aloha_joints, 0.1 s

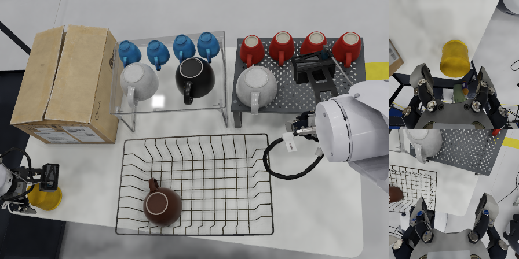R joints 76 -25 -73 -120 23 26 30, 412 -322 273, 41 7 -91, 17 -99 0, 105. L joints 16 -14 -1 -100 59 -41 -39, 294 399 68, 1 -1 -100, -99 -12 -1, 99. Camera 155 -209 887, 36 19 -91, 6 -98 -18
[0.279, -0.240, -0.021, -1.742, 1.027, -0.714, -0.673, 0.93, 1.334, -0.443, -1.277, -2.090, 0.400, 0.451, 0.524, 0.99]

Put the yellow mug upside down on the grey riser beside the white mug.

[0.304, -0.284, -0.004, -1.685, 1.062, -0.691, -0.635, 0.92, 1.334, -0.443, -1.277, -2.090, 0.400, 0.451, 0.524, 1.00]
